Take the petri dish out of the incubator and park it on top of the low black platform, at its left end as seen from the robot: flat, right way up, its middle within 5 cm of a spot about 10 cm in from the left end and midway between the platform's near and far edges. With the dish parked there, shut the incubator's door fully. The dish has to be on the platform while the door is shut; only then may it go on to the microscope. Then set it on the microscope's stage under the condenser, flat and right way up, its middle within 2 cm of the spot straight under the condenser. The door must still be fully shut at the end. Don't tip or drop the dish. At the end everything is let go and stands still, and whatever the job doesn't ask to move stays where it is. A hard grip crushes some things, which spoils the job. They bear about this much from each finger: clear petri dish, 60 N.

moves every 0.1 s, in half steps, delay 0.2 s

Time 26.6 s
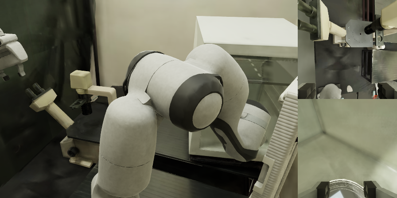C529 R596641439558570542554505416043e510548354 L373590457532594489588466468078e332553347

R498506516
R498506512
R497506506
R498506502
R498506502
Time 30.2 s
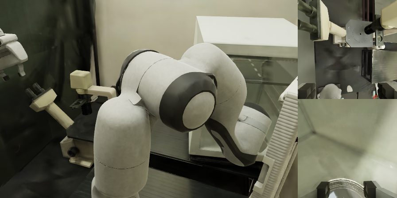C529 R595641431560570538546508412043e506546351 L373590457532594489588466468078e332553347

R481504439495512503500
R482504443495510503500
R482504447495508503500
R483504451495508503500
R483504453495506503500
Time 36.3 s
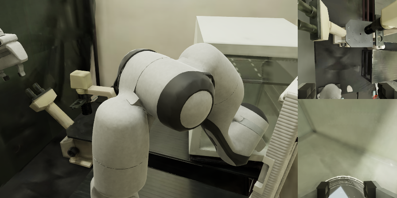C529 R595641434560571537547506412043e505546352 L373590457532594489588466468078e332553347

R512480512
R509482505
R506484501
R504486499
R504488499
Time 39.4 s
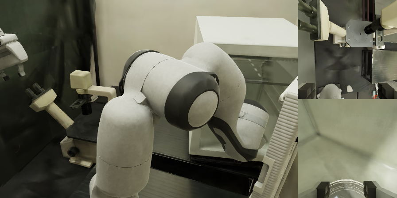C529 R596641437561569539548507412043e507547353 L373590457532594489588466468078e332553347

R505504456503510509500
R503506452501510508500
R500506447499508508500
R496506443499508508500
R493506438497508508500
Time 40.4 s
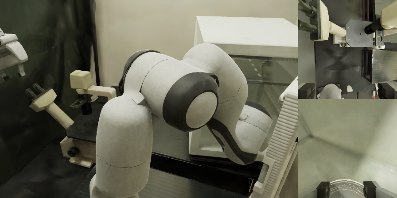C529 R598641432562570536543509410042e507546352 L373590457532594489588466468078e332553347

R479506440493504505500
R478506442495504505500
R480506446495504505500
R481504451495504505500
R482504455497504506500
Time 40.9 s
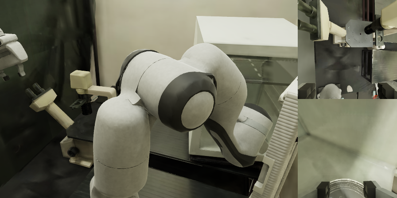C529 R597641430562570535543508410042e505546351 L373590457532594489588466468078e332553347

R482504455497504504500
R482504457
R484504461
R485504467
R485504476
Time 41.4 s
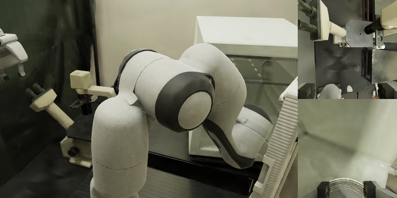C529 R597641427562571534541507409042e504545350 L373590457532594489588466468078e332553347

R487504482
R490504488
R491504493
R493504495
R493504495
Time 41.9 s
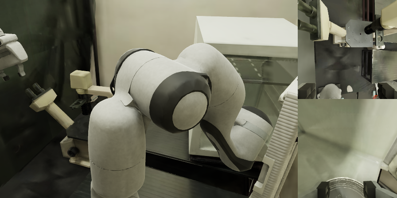C529 R596641425562571533541507409042e503545349 L373590457532594489588466468078e332553347

R493504495
R493504495
R493504495
R493504495
R493504495
R493504495
R493504495
R493504495
R496502497
R498500500
R498498500
R498496502
R498492502
R498490502
R498482502
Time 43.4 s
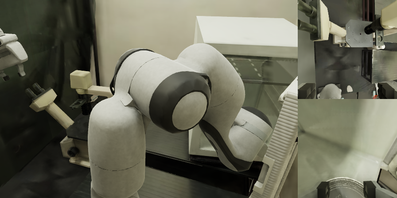C529 R596641425561572533540507409042e503545349 L373590457532594489588466468078e332553347

R498476502
R498466502494492487500
R498458502488486472500
R498450500482482461500
R504442503479482454500
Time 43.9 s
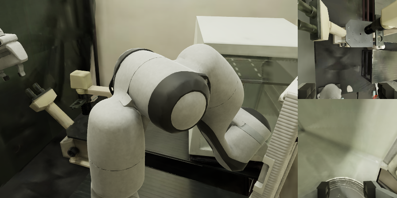C529 R595641424561572532544503410042e501544349 L373590457532594489588466468078e332553347

R504438511475480454500
R502436516472478455500
R498438516470476459500
R492442511465472462500
R491444505463470466500
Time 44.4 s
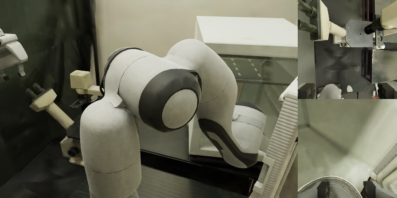C529 R595637422572564529553477419042e497543347 L373590457532594489588466468078e332553347

R490446501460468470500
R488448498460468472500
R486450498461468476500
R486452496461468478500
R485454492461468480500
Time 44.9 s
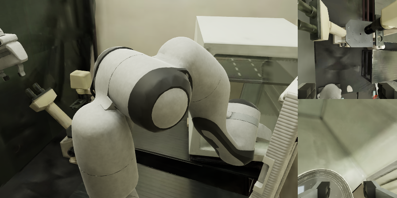C529 R592635420574562528564449443042e492542346 L373590457532594489588466468078e332553347

R484454487460468482500
R480454485462468482500
R473454478463468480500
R466452471463470476500
R456450455464480470500
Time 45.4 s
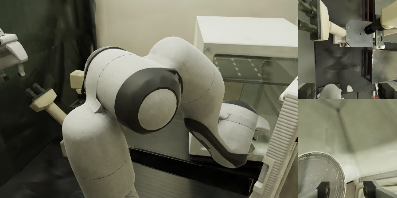C529 R589633416573563526568432474042e486542343 L373590457532594489588466468078e332553347

R446448441467488465500
R455450451474494468500
R455458449480496459500
R457468449481496449500
R467488467488488444500
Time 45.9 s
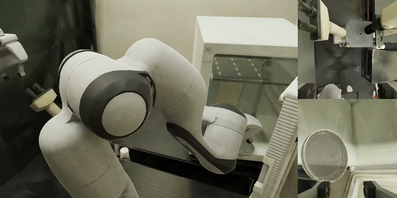C529 R581632406580557519559420493042e475542338 L373590457532594489588466468078e332553347

R473502490494480445500
R483508518499472449500
R495508534502472458500
R504506541505472466500
R510498542506478475500
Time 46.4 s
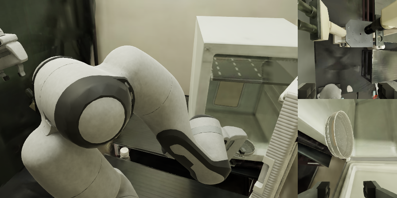C529 R575638400590537524537407505042e470542336 L373590457532594489588466468078e332553347

R514498543507482481500
R516496543509482483500
R516494543509482483500
R516494543508484485500
R514494543508484485500
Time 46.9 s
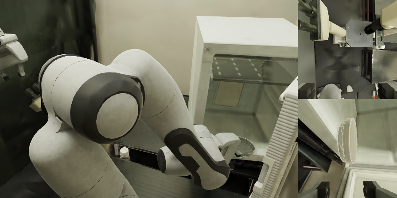C529 R575643402590528533526404510042e474542337 L373590457532594489588466468078e332553347

R514494543508484485500
R512492540510484487500
R512488538510488489500
R511482536509490491500
R511478536509490493500
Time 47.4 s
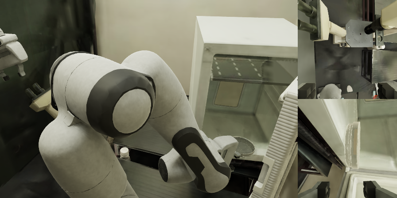C529 R576645403590524537521403511042e477542339 L373590457532594489588466468078e332553347

R511476534511490494500
R511474534511492494500
R512478530509494495500
R511484522505496497500
R508492513
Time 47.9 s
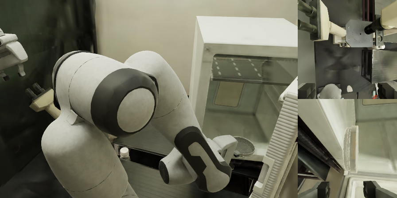C529 R576644406589521540519402509042e478542340 L373590457532594489588466468078e332553347

R505500505
R504504501
R500504498
hold
hold
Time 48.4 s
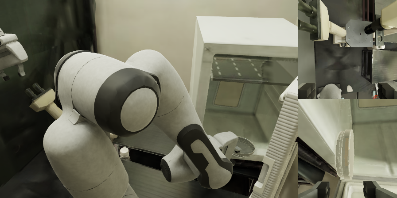C529 R577643408589520542518402508042e479542340 L373590457532594489588466468078e332553347

hold
hold
R500498500500500500516
R500498500500500500516
R500498500500500500508
hold
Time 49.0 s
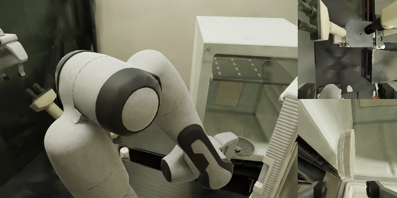C529 R577643408589520541518402508060e480542340 L373590457532594489588466468078e332553347

hold
hold
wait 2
R509500509503500494500
R517502519506500489500
R522504526506500487500
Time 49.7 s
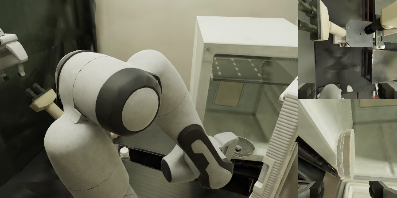C529 R578643408589519541517402508057e480542341 L373590457532594489588466468078e332553347

R520514527505500491500
R518518527
R517516525
R517512525
R515508524500498498500
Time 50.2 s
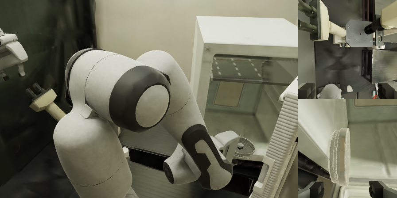C529 R581642411590512541511401505057e484542343 L373590457532594489588466468078e332553347

R515506522
R511506520
R508508515
R504508511
R501508508
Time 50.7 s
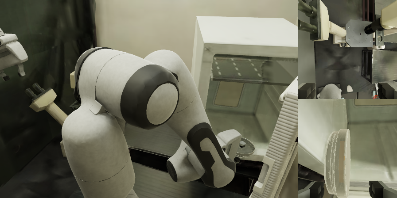C529 R584642413590511542511401504057e488542345 L373590457532594489588466468078e332553347

R499506506
R499506506
R499506506
R499504506
R501502504
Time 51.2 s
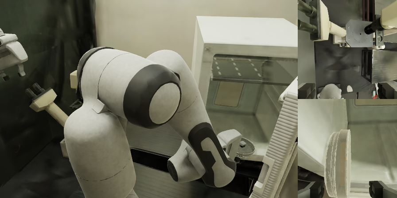C529 R584643414590511542510401504057e489542346 L373590457532594489588466468078e332553347

hold
hold
hold
hold
hold
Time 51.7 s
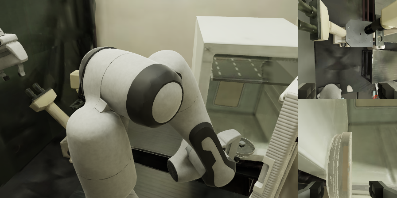C529 R584643415590511543510401504057e489542347 L373590457532594489588466468078e332553347

R501500496500502500495
R501500496500502500495
R501500496500502500493
R501500496500502500493
R501500496500502500493
R501500496500502500493
R501500496500502500493
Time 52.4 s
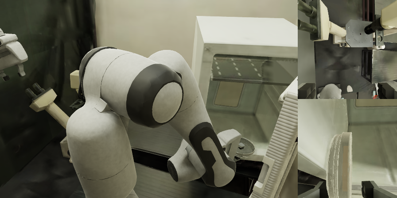C529 R584643415590511543510401504040e489542347 L373590457532594489588466468078e332553347

R500500498500502500493
R498500498500502500493
R498500498500502500493
R498500498500502500493
R498500500500500500495
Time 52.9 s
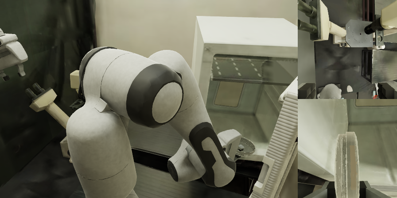C529 R584643414590511542510401504023e489542347 L373590457532594489588466468078e332553347

R498500500500500500495
R498500500500500500506
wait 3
R486480488501512492500
R473458480504522484500
R450452468504534484500
R431450461504540486500
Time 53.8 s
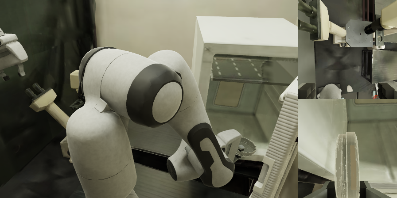C529 R584642413593509536508400503023e487542346 L373590457532594489588466468078e332553347

R417454457502544488500
R412456454501544490500
R412462454501544492500
R414468455501544494500
R411470462501542496500
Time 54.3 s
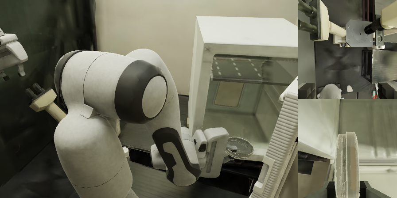C529 R571637404600503500503400501023e479542344 L373590457532594489588466468078e332553347

R408472468503540496500
R422474480503528496500
R419476490503522496500
R416476494503520496500
R408476496504520499500
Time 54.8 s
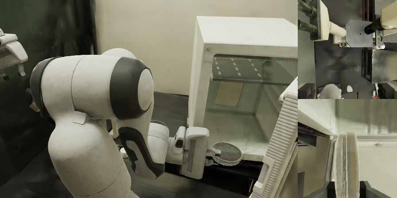C529 R557636397597501475501400501023e474542342 L373590457532594489588466468078e332553347

R426476507504512499500
R425476515504508499500
R421476516504506499500
R410476519506508499500
R426480521506504499500
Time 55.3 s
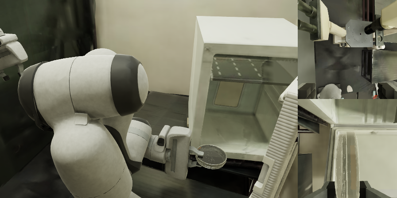C529 R540634394592500462501400502023e471542341 L373590457532594489588466468078e332553347

R423482525
R421484527
R409486529
R425488531504498501500
R422490533
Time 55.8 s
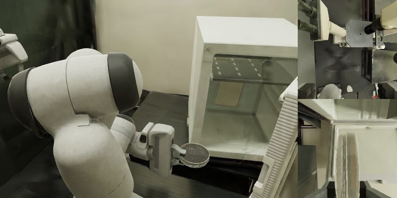C529 R525632395591499459500400501023e468543341 L373590457532594489588466468078e332553347

R418494532
R408498535
R422500533
R420500535506496501500
R416502532506496499500
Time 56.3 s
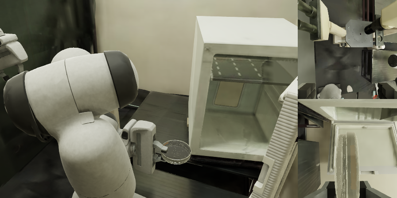C529 R510631398591499459500400503023e468543342 L373590457532594489588466468078e332553347

R404502532508498499500
R421504529508496499500
R417506530510496499500
R415506530510498499500
R405506528510498499500
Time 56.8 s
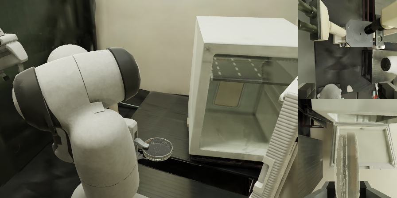C529 R497630399591499459501400504023e469543348 L373590457532594489588466468078e332553347

R419508528510498499500
R417510528508498499500
R413510527508498499500
R403510528508498499500
R417510526510498499500
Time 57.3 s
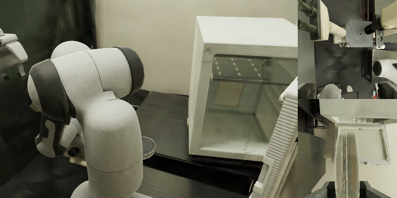C529 R481630401591499459501400504023e471545358 L373590457532594489588466468078e332553347

R415512528510498499500
R411514527510500498500
R401514526509500497500
R417514526509500497500
R415516528509502497500
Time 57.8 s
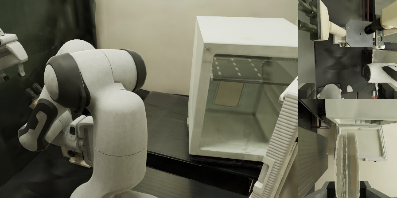C529 R467630402592500460501400503023e472548369 L373590457532594489588466468078e332553347

R415518530509506497500
R404518532510508498500
R421518531510506498500
R418522536511512496500
R415528538509518495500
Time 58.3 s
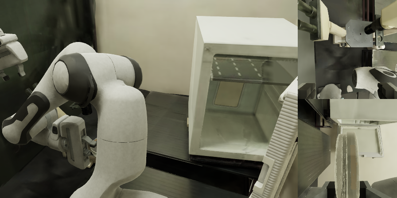C529 R452631404591501459502400504023e470555381 L373590457532594489588466468078e332553347

R407530543509522495500
R423528541509518493500
R438552539509516493500
R453576533511514494500
R459594528511514494500
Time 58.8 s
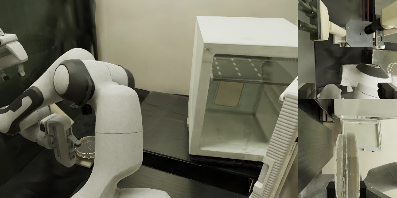C529 R439635408587501450503400504023e465564392 L373590457532594489588466468078e332553347

R468578524511510494500
R479586519511506494500
R488590514513504496500
R494592511515502496500
R496574512515500496500
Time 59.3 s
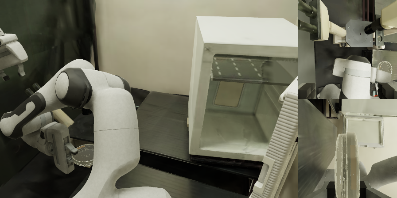C529 R436648410584498445502400506023e462574400 L373590457532594489588466468078e332553347

R498566512517500494500
R500560514517498494500
R502558514517498496500e474516500
R504550517517496496500e472512498
R506546515517496496500
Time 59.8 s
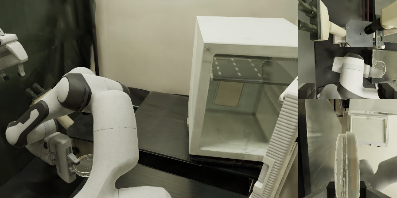C529 R436658408582498443502400507023e460579403 L373590457532594489588466468078e332553347

R506538515515494496500
R508536513514494498500
R510534514514494498500
R510536514514494498500
R512538514515494496500
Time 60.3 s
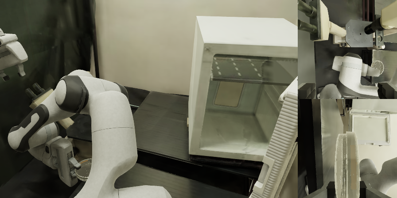C529 R437662408582498443501400506023e459581404 L373590457532594489588466468078e332553347

R512538514515494496500
R512534516515492496500
R510530516515492496500e481500493
R508524517517492496500
R508522517517492496500
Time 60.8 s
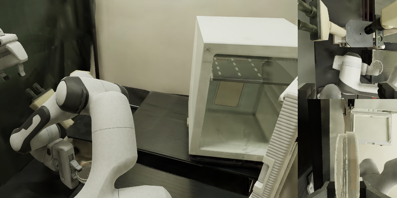C529 R437665408581497442501400506023e459582404 L373590457532594489588466468078e332553347

R506520517514492498500
R506518517514492498500
R506512515512492498500
R502506510510494499500
R501502508508498501500
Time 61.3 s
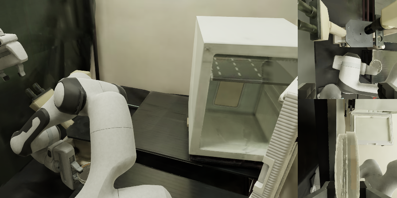C529 R438667409583498445500400502023e457582404 L373590457532594489588466468078e332553347

R501502506
hold
hold
hold
hold
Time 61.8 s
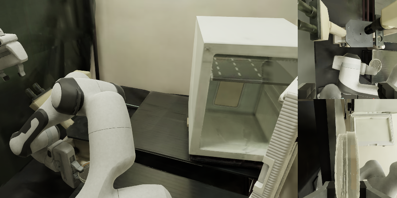C529 R438667410584501445500400499023e456581403 L373590457532594489588466468078e332553347

hold
R500500498498500500522
R498500500498500500522
R498500500498500500515
hold
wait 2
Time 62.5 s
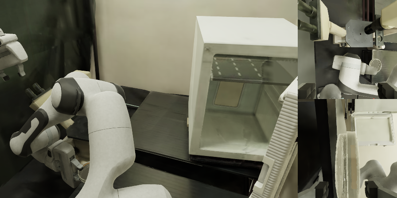C529 R438668410583501445501400499045e456581403 L373590457532594489588466468078e332553347

R484496510500496500500
R473494520500494502500
R470494522500494502500
R468492526501488506500
R470490526501484508500
R472488524499484510500
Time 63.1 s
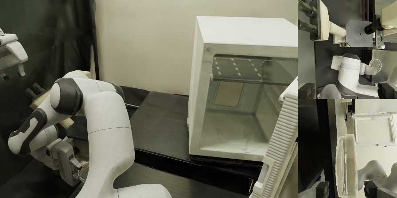C529 R436667413585505448503400495045e455581403 L373590457532594489588466468078e332553347

R474488522499484510500
R479490517499488508500
R483486522500482512500
R484482526504476517500
R487482520502480514500
